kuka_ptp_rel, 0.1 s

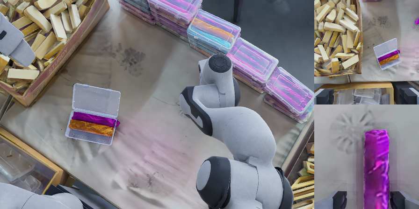R joints 11 72 17 -76 -28 141 -50, 625 57 35, -2 -3 -100, 71 70 -4, 52. L joints 13 -25 30 -141 13 119 80, 299 529 481, 1 0 -100, -2 -100 0, 78. Camera 168 -11 1355, 23 15 -96, 54 -84 0

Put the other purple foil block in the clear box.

R: PTP_REL {A1 0.10, A2 -0.04, A3 -0.08, A4 0.09, A5 -0.11, A6 -0.19, A7 0.18}
R: GRIP(52.3)
